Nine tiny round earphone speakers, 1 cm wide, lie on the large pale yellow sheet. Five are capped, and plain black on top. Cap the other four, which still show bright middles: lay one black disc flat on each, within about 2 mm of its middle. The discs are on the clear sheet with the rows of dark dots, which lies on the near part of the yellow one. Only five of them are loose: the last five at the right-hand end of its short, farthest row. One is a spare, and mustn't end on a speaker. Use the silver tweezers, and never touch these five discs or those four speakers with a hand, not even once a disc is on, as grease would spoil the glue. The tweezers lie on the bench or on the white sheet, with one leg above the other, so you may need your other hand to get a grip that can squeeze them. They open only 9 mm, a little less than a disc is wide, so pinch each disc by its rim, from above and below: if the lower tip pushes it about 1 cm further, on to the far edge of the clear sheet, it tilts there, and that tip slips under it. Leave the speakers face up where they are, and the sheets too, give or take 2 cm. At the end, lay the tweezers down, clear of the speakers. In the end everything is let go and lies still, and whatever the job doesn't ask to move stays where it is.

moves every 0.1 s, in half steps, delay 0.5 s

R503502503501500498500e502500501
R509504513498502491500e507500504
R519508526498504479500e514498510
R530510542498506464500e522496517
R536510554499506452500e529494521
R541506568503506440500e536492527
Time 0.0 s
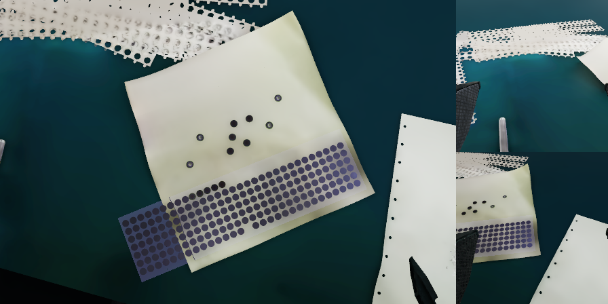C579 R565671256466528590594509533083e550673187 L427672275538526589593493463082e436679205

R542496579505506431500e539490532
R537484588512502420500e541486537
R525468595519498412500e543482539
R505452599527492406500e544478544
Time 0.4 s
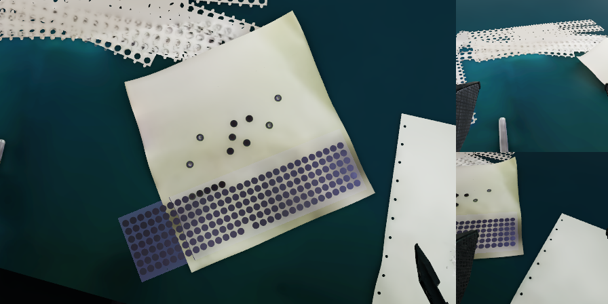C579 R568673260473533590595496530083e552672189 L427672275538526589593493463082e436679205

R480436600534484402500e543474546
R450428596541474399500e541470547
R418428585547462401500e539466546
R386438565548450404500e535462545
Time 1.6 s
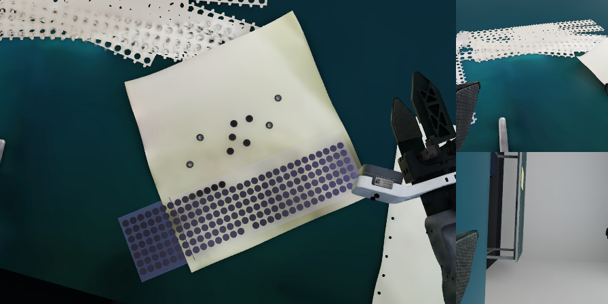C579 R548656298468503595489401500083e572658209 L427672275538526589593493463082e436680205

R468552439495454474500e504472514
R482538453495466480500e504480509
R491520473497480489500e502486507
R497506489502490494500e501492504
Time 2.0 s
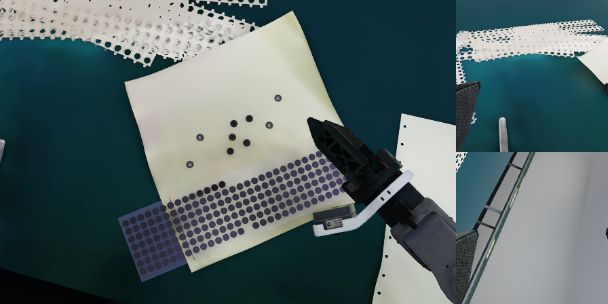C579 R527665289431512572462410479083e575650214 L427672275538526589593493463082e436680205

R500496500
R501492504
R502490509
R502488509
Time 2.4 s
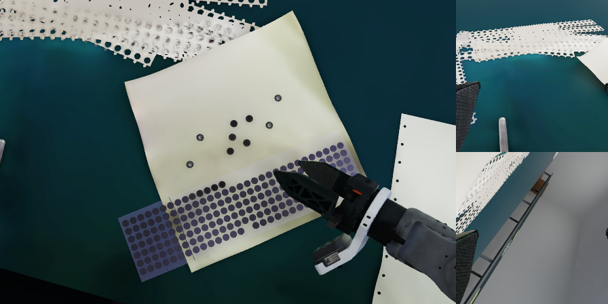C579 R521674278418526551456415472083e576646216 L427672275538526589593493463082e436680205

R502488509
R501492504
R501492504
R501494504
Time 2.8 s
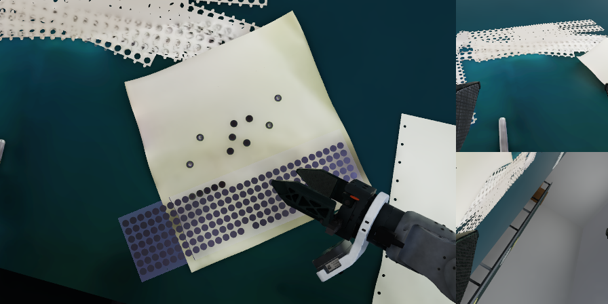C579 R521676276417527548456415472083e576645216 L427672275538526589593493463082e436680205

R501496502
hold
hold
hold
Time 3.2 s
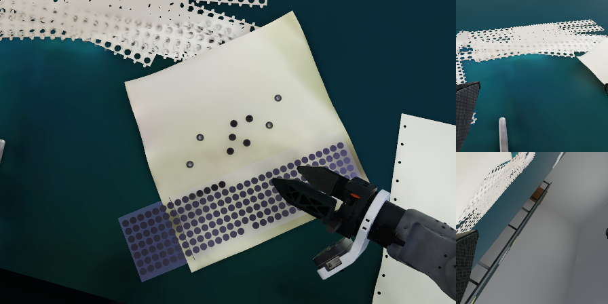C579 R521675277417527549456415470083e576645216 L427672275538526589593493463082e436680205

R500502500498500499460 L496514501486498506460
R500502500498500499460 L490530499470494510460
R500502500498500499461 L488540499458492515465
R500500500500502500481 L488542497456492515484
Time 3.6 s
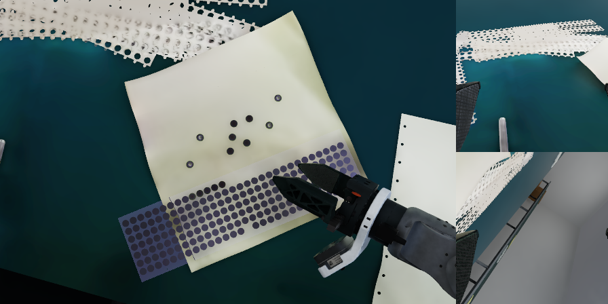C579 R521674278417526549455416469083e576645216 L427672275538526589593493463082e435679205

R500500500500500500492 L487544496456492515494
L485546496457490513500
L485546496458490515500
L484544498458490515500
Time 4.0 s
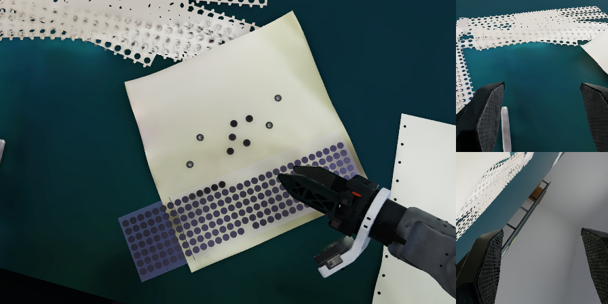C579 R521674277417526549455416470044e576645216 L426675275536537586593493465045e432677205

L482548497456488515500
L481550494456488515500
L479560492456488515500
L479564492456488515500
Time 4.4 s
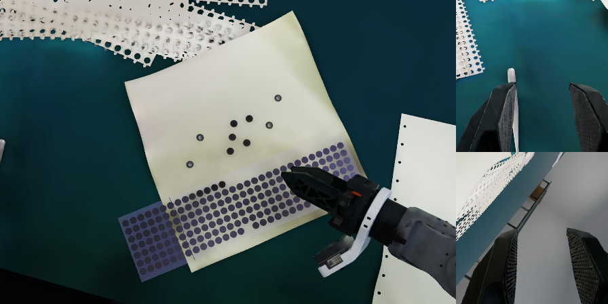C579 R521674278417527549455416470030e576645216 L424682275528561574595493470034e426672207

L483548495470490510500
L485542494479492508500
L487538496486494506500
L489534501488494507500
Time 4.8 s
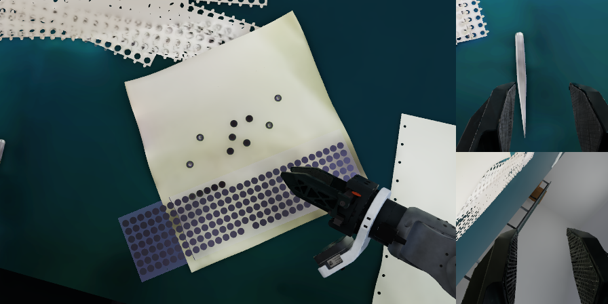C579 R521674277417526549455416470030e576645216 L422690275519580558597495475034e421667212

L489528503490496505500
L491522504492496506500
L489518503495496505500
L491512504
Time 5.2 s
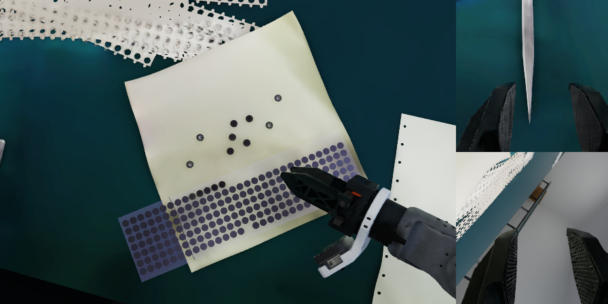C579 R521674277417527549456416470030e576645216 L421699273512590542598496480034e420665217

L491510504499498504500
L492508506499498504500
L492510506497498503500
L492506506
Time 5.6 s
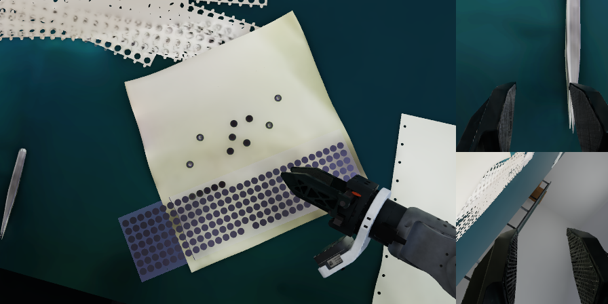C579 R521674277417527549456416470030e576645216 L420704273510593536598497481034e421666219

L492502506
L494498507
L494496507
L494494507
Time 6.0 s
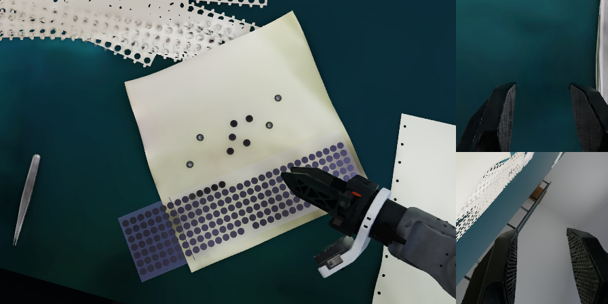C579 R521674277417527549455416470030e576645216 L420707273509594533598497482034e421666220

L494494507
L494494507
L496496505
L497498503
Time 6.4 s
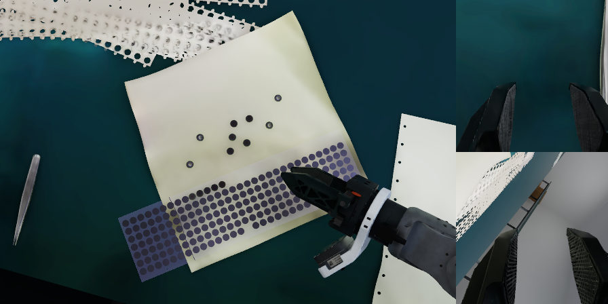C579 R521674277417527549455416470030e576645216 L419708273509594532598497482034e421666220

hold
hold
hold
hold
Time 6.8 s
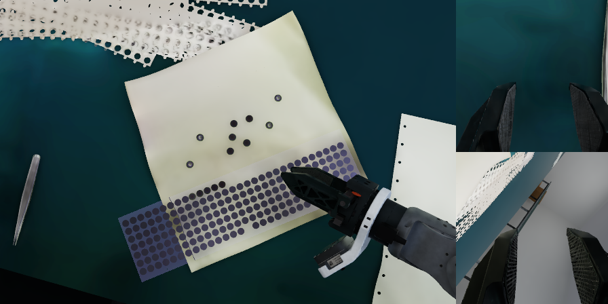C579 R521674277417527549455416470030e576645216 L419708273508594533598498482034e421666220

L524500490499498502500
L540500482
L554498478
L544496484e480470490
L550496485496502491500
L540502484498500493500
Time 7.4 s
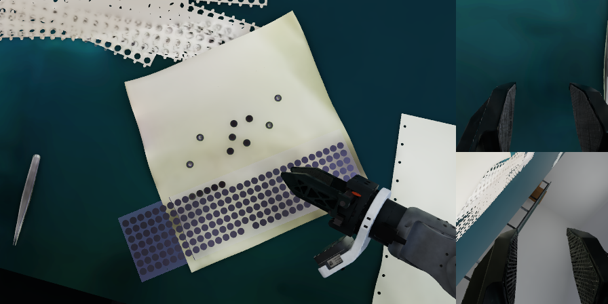C579 R521674277417527549455416470030e576645216 L419708273507594533599499483034e421666220

L535502485498500493500
L531502486497500495500
L526502489
L524502488
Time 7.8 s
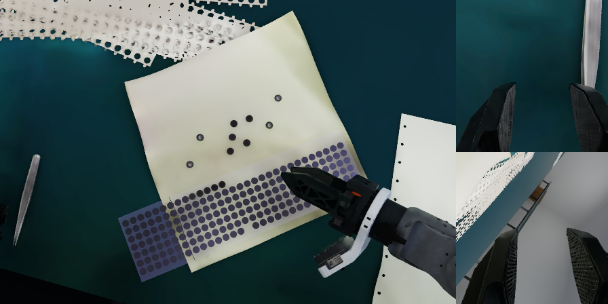C579 R521674277417527549455416470030e576645216 L424707271504594534599502484034e419664218

L520502487
L520502487
L522504488e492486491
L519502491e488478490
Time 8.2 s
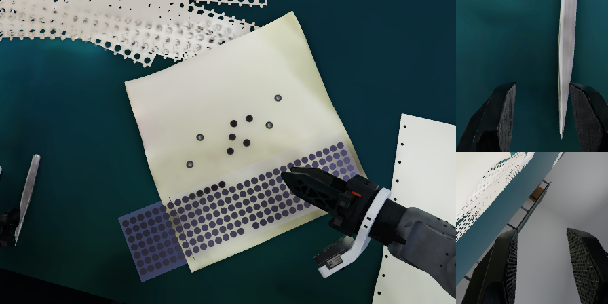C579 R521674277417527549455416470030e576645216 L428707270504594534599501485034e419664218

L517502492
L516504496498502493500
L510504495
L508502494
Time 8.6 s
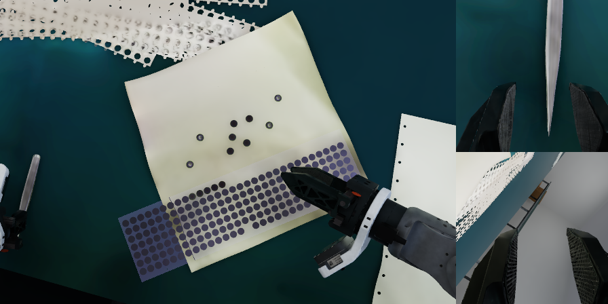C579 R521674277417527549455416470030e576645216 L430707269504594534599501485034e419664217

L504502495
L505502495
L503502497
hold
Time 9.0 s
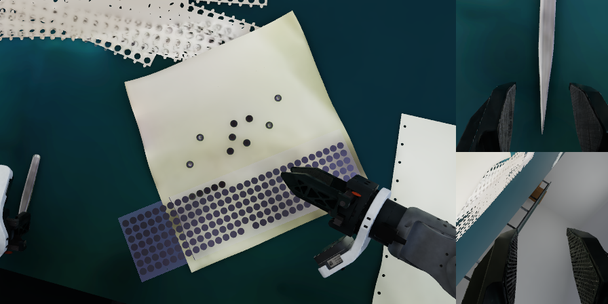C579 R521674277417527549455416470030e576645216 L431707268504594534599501485034e418662217

hold
hold
L499506498
L497512497500502500500
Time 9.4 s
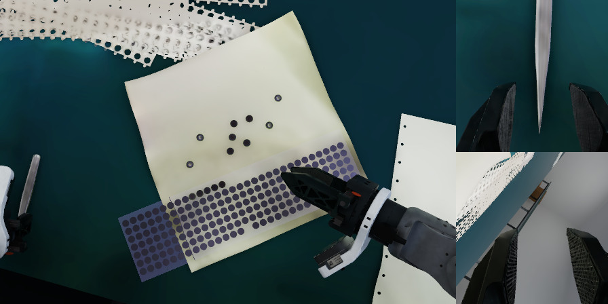C579 R521674277417527549455416470030e576645216 L432708268505594533599500484034e418662216

L497512497
L499512498e490478491
L501512498502504501500e488474490
L502512501
L508514502
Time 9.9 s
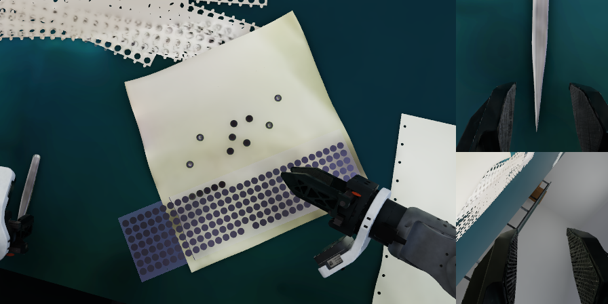C579 R521674277417527549455416470030e576645216 L432708267506594532599499484034e418661216

L499514502
L499514502
L501512502e498494499
L499512502e498494499
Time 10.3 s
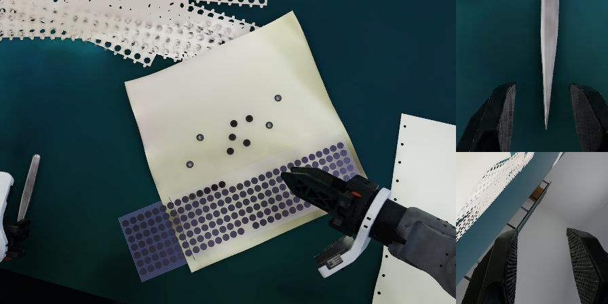C579 R521674277417527549455416470030e576645216 L431710266506595532599500483034e417659215

L499512502
L502514501
L499518496
L500500500500500500500
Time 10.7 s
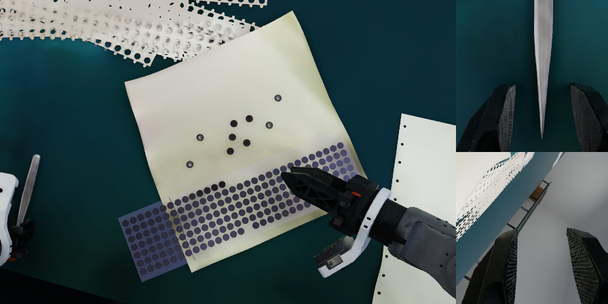C579 R521674277417527549455416470030e576645216 L432713266507594533598499482034e417659214

L500500500
L499500498
hold
L499500498
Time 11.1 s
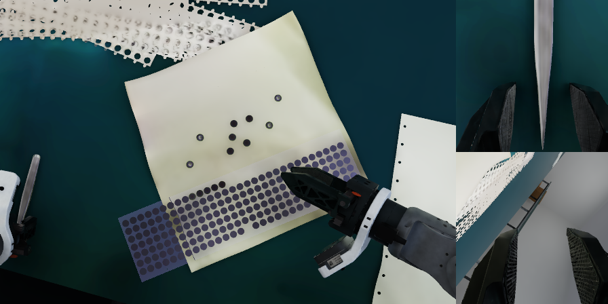C579 R521674277417527549455416470030e576645216 L432713268507594535598499481034e416658215

L501498496
L501498496500500500466
L501498498500500500466
L499498502502500501480
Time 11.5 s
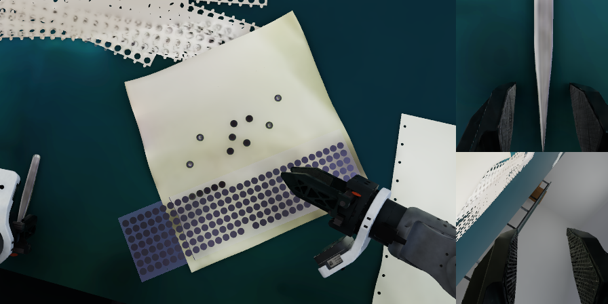C579 R521674277417527549455416470030e576645216 L432713268507593535598499481034e416658215

L499498502502500501493
L499498502502500501494
L501498502502500501494
L501486502
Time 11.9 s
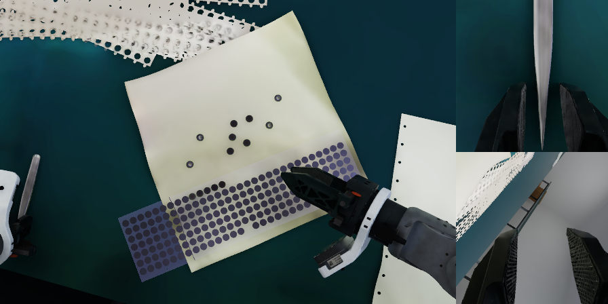C579 R521674277417527549455416470030e576645216 L432713268507594534598499481014e416658215

L501476502
L502454501
L502440499
L504456499
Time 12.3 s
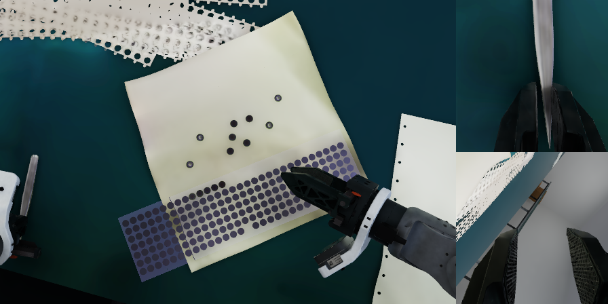C579 R521674277417527549455416470030e576645216 L432713268507594534598499481007e416658214

L507478498
L502496499e498488501
hold
hold
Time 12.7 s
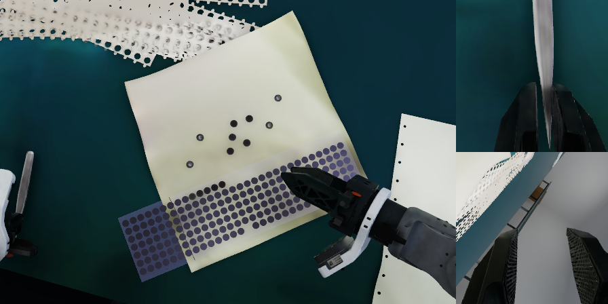C579 R521674277417527549455416470030e576645216 L431708268506593535598500482007e416656215

L504500499
hold
hold
hold
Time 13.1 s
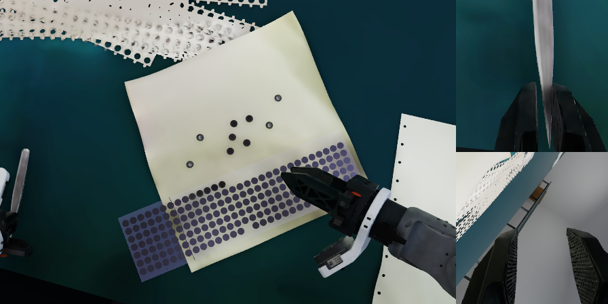C579 R521674277417527549455416470030e576645216 L431704268506594535598501482007e415654215

hold
L519490507504516499494
L539478515510530501494
L548470520516542502494
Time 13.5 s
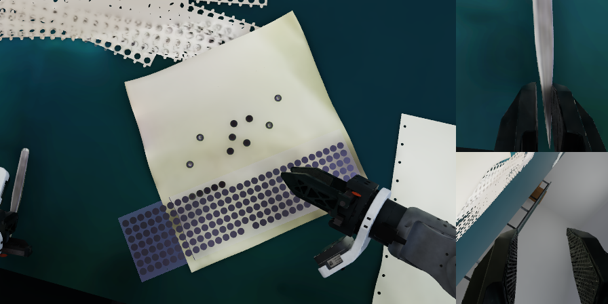C579 R521674277417527549455416470030e576645216 L431704268506593535598500482007e415653215

L551470519516544502494
L548470520515544504494
L548470522516544502494e498476520
L548472520516542502494e498476520
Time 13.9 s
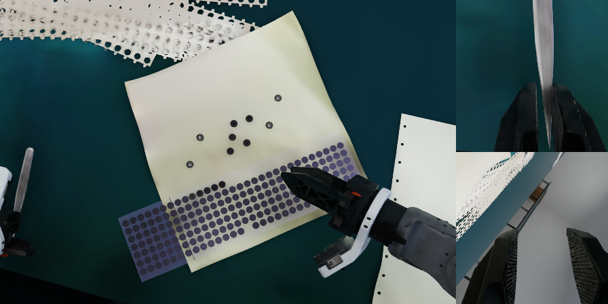C579 R521674277417527549455416470030e576645216 L434703269510593536597499477007e415652215

L550472521518542503494
L554472522518544501494
L550474521516544502494
L548478522516542502494
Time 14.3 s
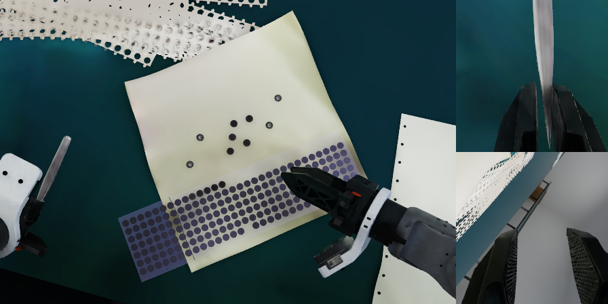C579 R521674277417527549455416470030e576645216 L443697273520589541588502452007e414651219

L548480522516542502494
L546484520516542502494
L548484522516544501494
L550486523518544501494
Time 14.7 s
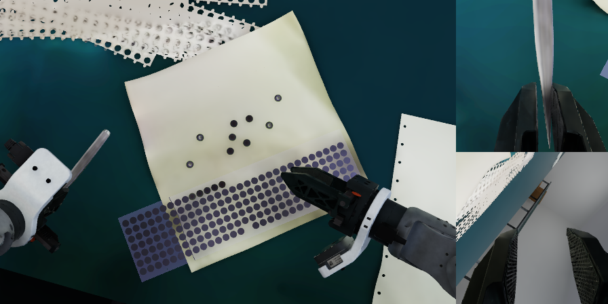C579 R521674277417527549455416470030e576645216 L453692276531585543572508431007e414647223

L549486526518542501494
L546490528518542503494
L544492527518542503494
L544494527518542503494
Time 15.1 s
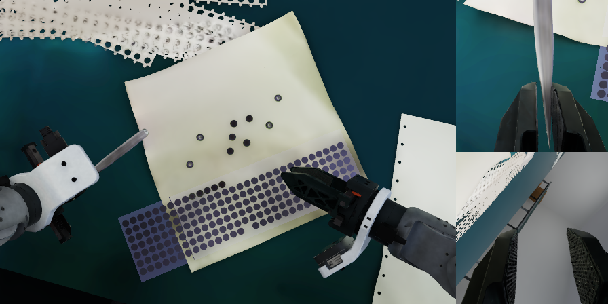C579 R521674277417527549455416470030e576645216 L462687279543581541552515416007e415647228

L544494527518542501494
L544494527518542501494
L544496527520542502494
L546496530520542502494
